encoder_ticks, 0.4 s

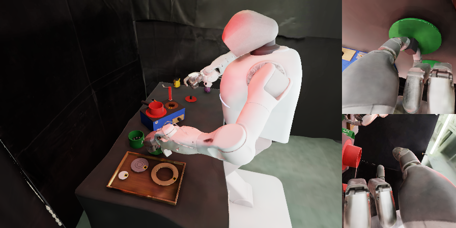R joints 74 -79 -13 113 -34 -8 23, 375 -140 221, -3 99 -11, -94 1 33, 34, tips -47 -73 198, -44 -116 198, -24 -78 95, -3 -79 90, 15 -86 80. L joints 41 -59 28 87 -106 7 -9, 469 261 21, 4 -25 -97, 99 14 0, 13, tips -43 83 192, -44 107 193, -26 77 97, -6 78 92, 12 85 81. Camera 159 968 784, 24 -78 -58, -95 -30 0
2889,1150,1900,3330,1666,1962,2304,34,-47,-73,198,-44,-116,198,-24,-78,95,-3,-79,90,15,-86,80,2520,1378,2364,3041,845,2122,1945,13,-43,83,192,-44,107,193,-26,77,97,-6,78,92,12,85,81

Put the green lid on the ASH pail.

2889,1150,1900,3330,1666,1962,2304,36,-46,-74,198,-44,-115,198,-24,-78,95,-3,-79,90,15,-86,80,2525,1361,2372,3066,856,2138,1937,0,-43,83,193,-44,107,193,-26,77,97,-6,79,92,12,85,81
